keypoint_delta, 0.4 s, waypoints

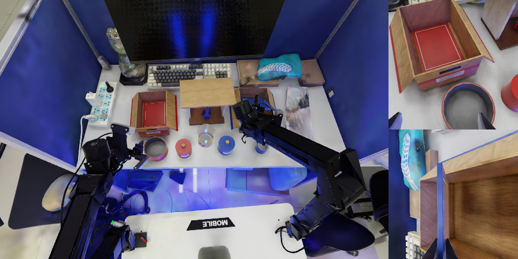R 254 701 434, 43 54 72, 0 80 -60, 4. L -231 648 276, 22 59 78, 96 0 -27, 62. Camera 833, -1 90 44, 100 2 0

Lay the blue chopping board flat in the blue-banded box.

R498527509499504499498497504 L500500500495500501504500498
